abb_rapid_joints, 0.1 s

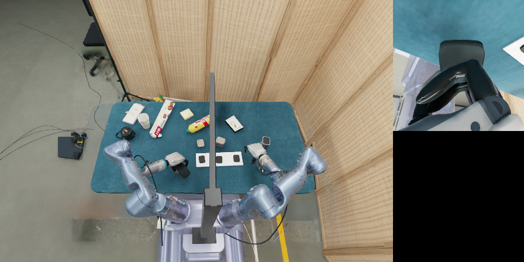R joints 39 -62 -9 -106 -60 58 -14, 359 -272 115, -16 43 -89, 94 35 0, 69, tips -26 87 120, -39 145 132, -35 80 77, -48 80 63, -63 77 56. L joints -59 -81 26 -95 77 65 -2, 283 133 81, -43 -40 -81, 68 -73 0, 46, tips 14 95 112, 33 136 133, 34 76 83, 44 79 65, 61 78 58. Camera -173 17 1266, 52 3 -85, 4 -100 -1
T_ROB_R: MoveAbsJ [39.3,-62.1,-8.7,-106.0,-59.5,58.2,-13.7], vmax, fine, tool0;
T_ROB_R: g_MoveTo 68.9;
T_ROB_R: Set_thumb [-26.3,87.5,120.4];
T_ROB_R: Set_index [-39.2,144.7,131.6];
T_ROB_R: Set_middle [-35.1,80.0,77.0];
T_ROB_R: Set_ring [-47.6,80.2,63.0];
T_ROB_R: Set_little [-63.3,76.5,56.3];
T_ROB_L: MoveAbsJ [-59.3,-80.9,25.9,-94.7,77.4,64.7,-2.2], vmax, fine, tool0;
T_ROB_L: g_MoveTo 46.4;
T_ROB_L: Set_thumb [13.9,95.2,111.7];
T_ROB_L: Set_index [32.9,135.7,133.2];
T_ROB_L: Set_middle [34.2,76.1,82.8];
T_ROB_L: Set_ring [43.9,79.2,65.3];
T_ROB_L: Set_little [60.8,77.7,58.3];

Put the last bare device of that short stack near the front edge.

T_ROB_R: MoveAbsJ [41.8,-64.0,-7.1,-108.0,-53.9,58.4,-16.8], vmax, fine, tool0;
T_ROB_R: g_MoveTo 75.2;
T_ROB_R: Set_thumb [-26.2,88.1,119.9];
T_ROB_R: Set_index [-39.3,144.6,131.6];
T_ROB_L: g_MoveTo 29.1;
T_ROB_L: Set_thumb [13.9,95.1,111.8];
T_ROB_L: Set_index [32.9,135.0,133.1];
